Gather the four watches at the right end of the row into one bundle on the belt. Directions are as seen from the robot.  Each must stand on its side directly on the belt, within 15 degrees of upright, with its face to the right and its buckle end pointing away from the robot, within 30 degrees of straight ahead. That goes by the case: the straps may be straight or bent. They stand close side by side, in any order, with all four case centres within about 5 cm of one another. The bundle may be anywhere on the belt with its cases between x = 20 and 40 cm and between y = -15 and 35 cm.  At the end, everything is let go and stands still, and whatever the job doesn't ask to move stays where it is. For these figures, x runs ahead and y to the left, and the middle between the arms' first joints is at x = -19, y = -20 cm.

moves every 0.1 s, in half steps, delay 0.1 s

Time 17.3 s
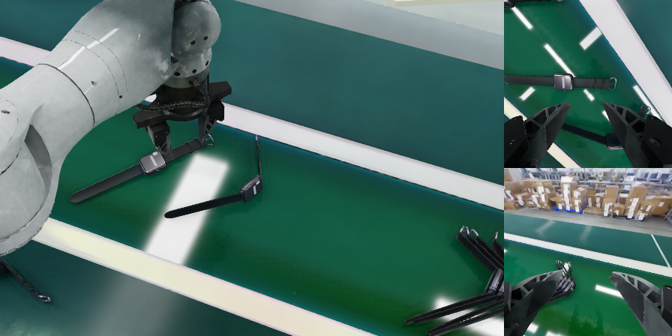C557 R604662309508556582600501490079e551659205 L470688373496600491587508549052e438608310

L441510503492502486500e474512493
L449508500494502489500e478508493
L461506500496500491500e483506496
L474504499e488504496
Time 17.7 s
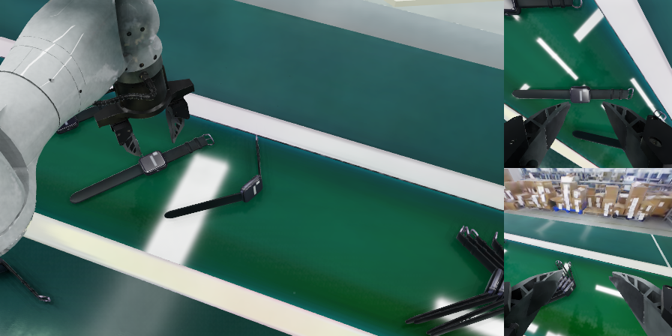C557 R604662309508556582600501490079e551659205 L459690374507599487588500547052e433610309

L489504498e495502498
hold
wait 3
L499514498
L500524496497502499500
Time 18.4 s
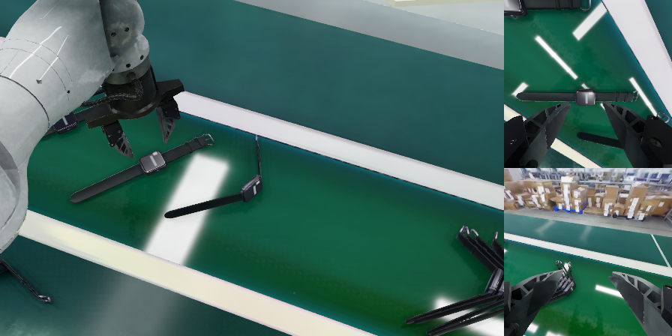C557 R604662309508556582600501490079e551659205 L457690374508599487588500548052e431611309

L500526494
L500520496
L499516498
L499514498
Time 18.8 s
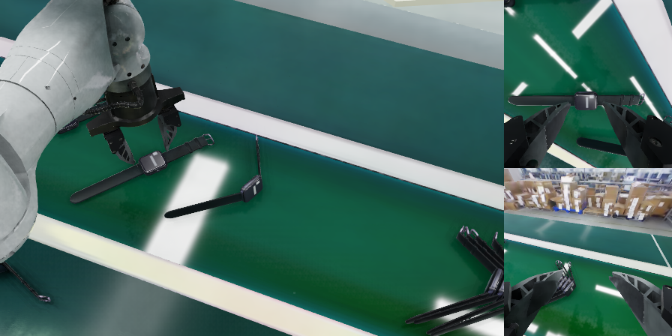C557 R604662309508556582600501490079e551659205 L457695373508599486588500547052e433612309

L501512497
L501512497
L501512497
L499512498
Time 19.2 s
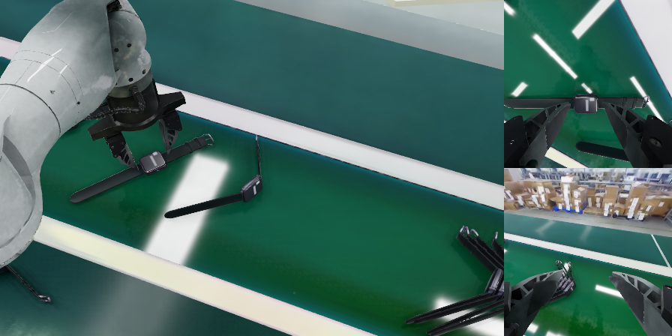C557 R604662309508556582600501490079e551659205 L458697373508599485588500547052e434612309

L499508498
L499506498
L499506498
L499506498e511502500
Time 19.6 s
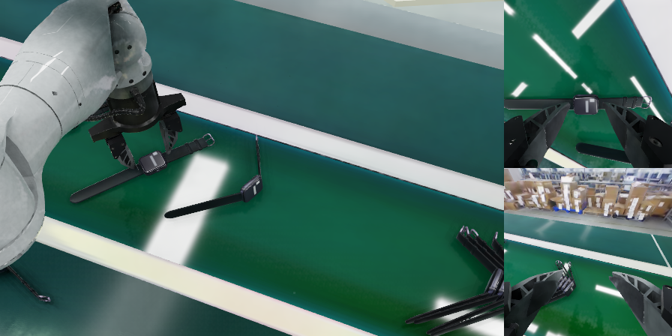C557 R604662309508556582600501490079e551659205 L458697373508599485588500547053e435613309

L499506498
L501506497
L499506498
L499506498
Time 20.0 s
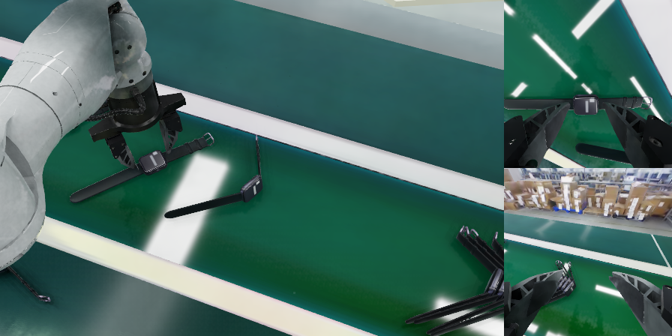C557 R604662309508556582600501490079e551659205 L458697373508599486588499547053e435613309

L499506496
L499506496
L500506496e509502501
L501506497
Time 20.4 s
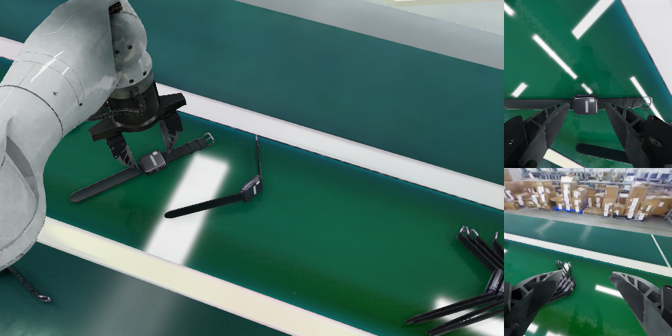C557 R604662309508556582600501490079e551659205 L458697373508599486588499547053e435613309

L499506496e511500502
L499506496
L499506496498500501495e509500501
L499506496498500501495
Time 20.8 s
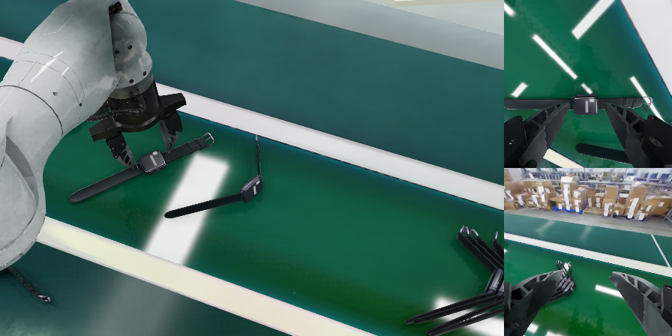C557 R604662309508556582600501490079e551659205 L458697373508599486588499547053e435613309

L499506498498500501494
L501506497498500501494
L501506497500500500495
L500506496500500500494
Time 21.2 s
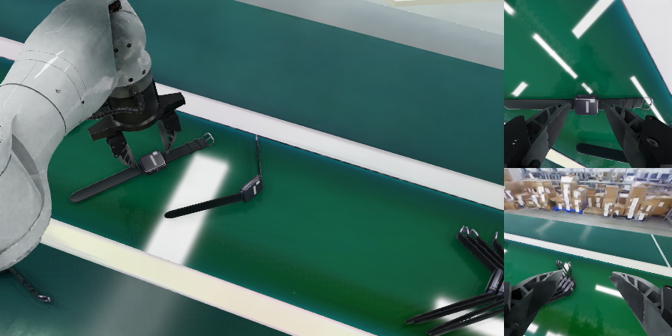C557 R604662309508556582600501490079e551659205 L457697373508599485588500547049e436612309

L500506496500500500494
L503506497498500501494
L503506497498500501494
L503506497500500500495
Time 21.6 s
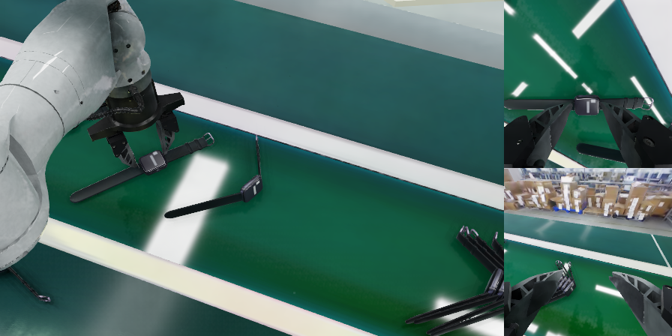C557 R604662309508556582600501490079e551659205 L457697373508599485588500547044e436613309

L503506497500500500494
L502506495500500500507
L502506495
L502506495
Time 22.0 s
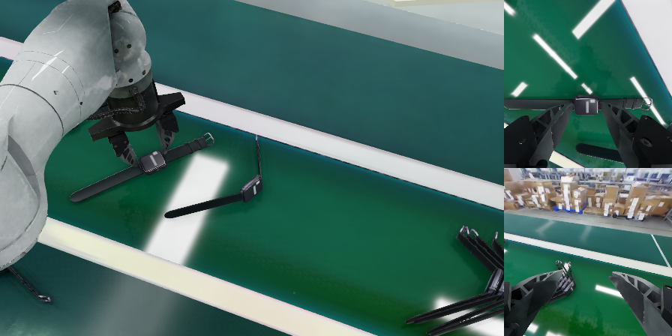C557 R604662309508556582600501490079e551659205 L457697373508599486588500547042e436613309

L506498498496494500500
L511492500495486498500
L520492501494474496500
L522494502495466498500
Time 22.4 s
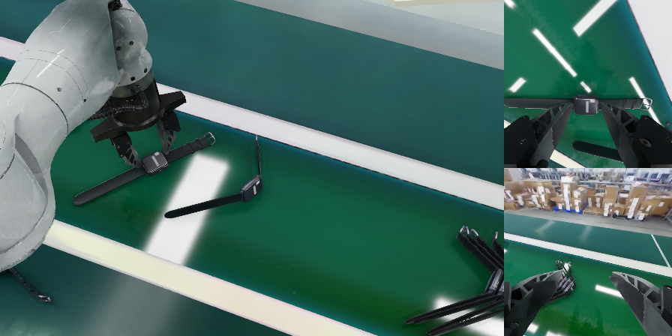C557 R604662309508556582600501490079e551659205 L459697373510598484584500554042e437612309

L523498500494464496500
L525498497493466492507
L521500494490466491500
L521500492489466489500
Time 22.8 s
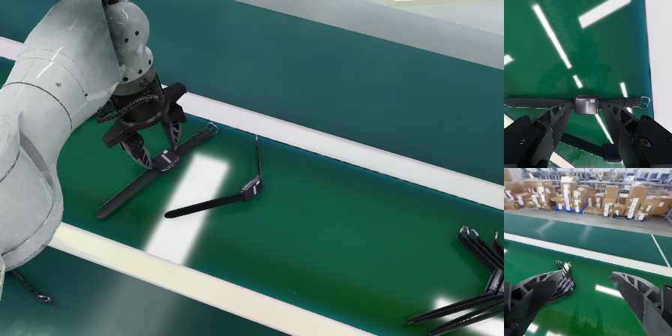C557 R604662309508556582600501490079e551659205 L464696373520596483566500575042e439612309

L518500491488468485500
L513502489487472482500
L507502491490476485500e493520492
L509502490493482488500e485524489
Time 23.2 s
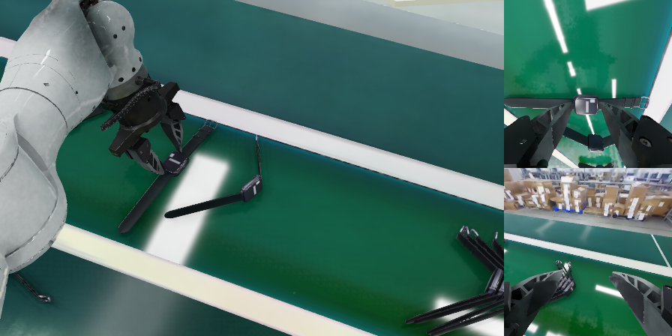C557 R604662309508556582600501490079e551659205 L466696371532593481551500586042e439614309

L516500492495486487500
L508504493495490491500
L506506493495494493500
L504510494
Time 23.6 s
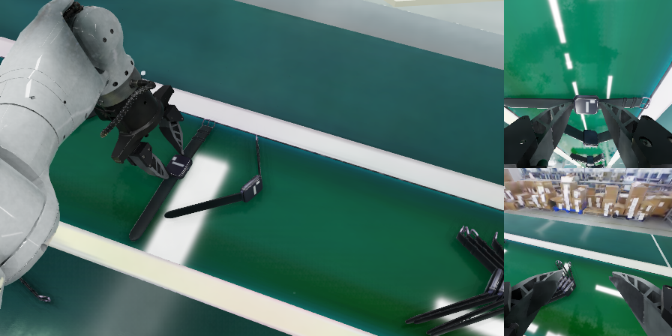C557 R604662309508556582600501490079e551659205 L468697370541589481542500591042e437617307

L503512497e507508497
L501510497
L503508497e499510496
L501510497e493512494
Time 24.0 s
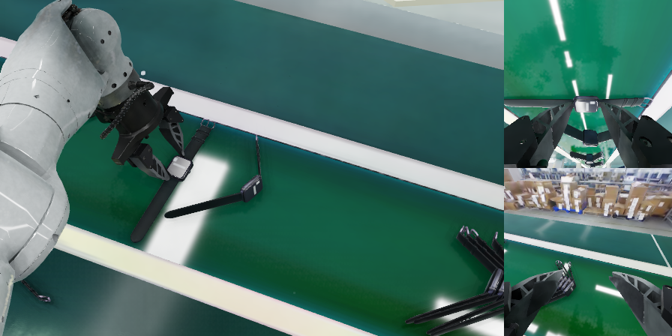C557 R604662309508556582600501490079e551659205 L468697370541589481542500591042e439616308

L501508497
L501508497e492510495
L501508497e491512493
L501508497e491512493
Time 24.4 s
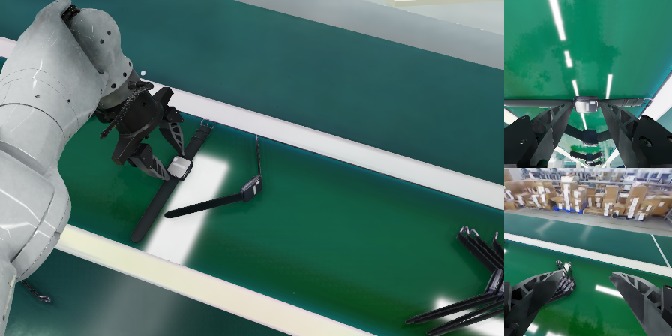C557 R604662309508556582600501490079e551659205 L468697370542589481542500591042e439616308

L501508497e491512493
L500508496e491512493
L500508496e489512493
L500508496
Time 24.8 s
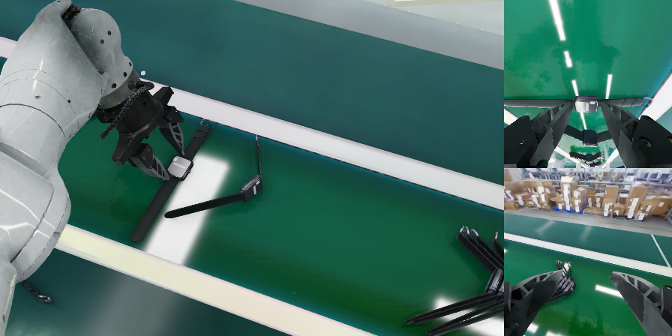C557 R604662309508556582600501490079e551659205 L468697370542589481542500591042e439616308

L500510496
L500508496
L500508496e494508496
L501498497504500509490
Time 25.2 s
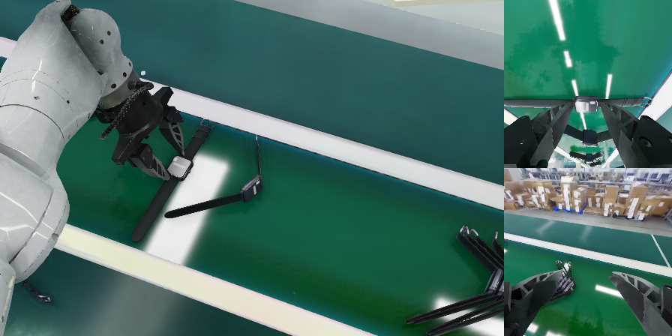C557 R604662309508556582600501490079e551659205 L468697370542589481542500591042e438617307

L502490499506502515490
L505488496512508525490
L506490498516508532490
L509494495520508535490
